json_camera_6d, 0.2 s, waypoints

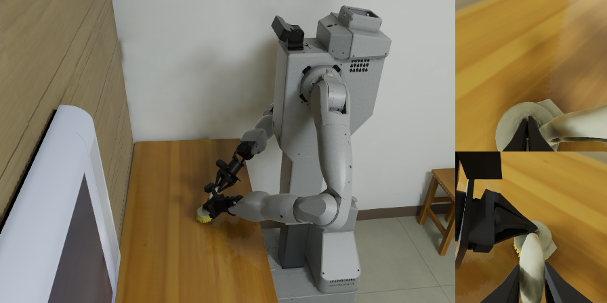R -43 165 1912, -60 79 -14, -68 -41 61, 21. L -98 244 1895, -67 13 73, 62 -44 65, 2. Camera 1343, 0 -83 -56
{"right": {"position": [-0.043, 0.165, 1.912], "rotation": [-0.422, -0.460, -0.781, -0.679, -0.410, 0.609], "gripper": 0.021}, "left": {"position": [-0.098, 0.244, 1.895], "rotation": [-0.407, -0.887, -0.217, 0.620, -0.442, 0.648], "gripper": 0.002}}

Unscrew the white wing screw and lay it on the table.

{"right": {"position": [-0.053, 0.146, 1.923], "rotation": [-0.400, -0.522, -0.753, -0.618, -0.453, 0.642], "gripper": 0.000}, "left": {"position": [-0.103, 0.219, 1.878], "rotation": [-0.397, -0.891, -0.220, 0.629, -0.439, 0.642], "gripper": 0.000}}
